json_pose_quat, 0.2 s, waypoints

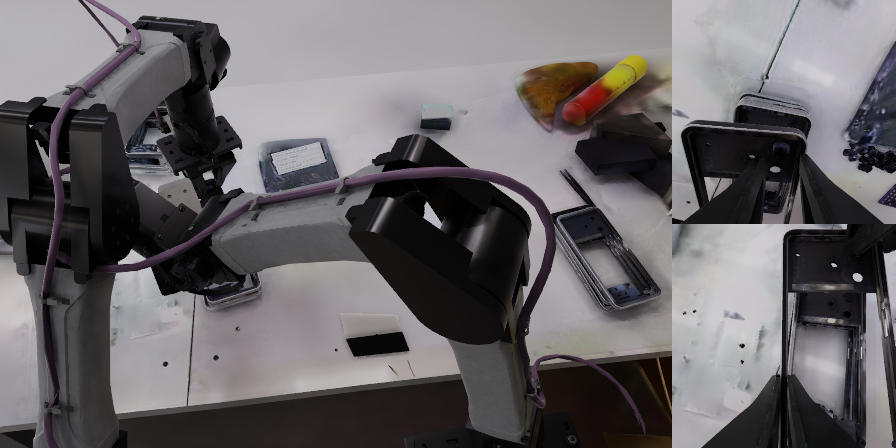R 300 130 93, 59 21 -78, 31 -95 -2, 4. L 421 103 102, 1 2 -100, 42 -91 -1, 22. Camera -123 -8 706, 59 -9 -81, -14 -99 0
{"right": {"position": [0.300, 0.130, 0.093], "rotation": [0.061, -0.933, -0.144, -0.324], "gripper": 0.004}, "left": {"position": [0.421, 0.103, 0.102], "rotation": [0.008, -0.977, -0.213, -0.009], "gripper": 0.022}}

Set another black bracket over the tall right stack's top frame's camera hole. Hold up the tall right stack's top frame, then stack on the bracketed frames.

{"right": {"position": [0.296, 0.125, 0.077], "rotation": [0.035, -0.942, -0.101, -0.317], "gripper": 0.000}, "left": {"position": [0.423, 0.102, 0.106], "rotation": [0.006, -0.977, -0.213, -0.012]}}
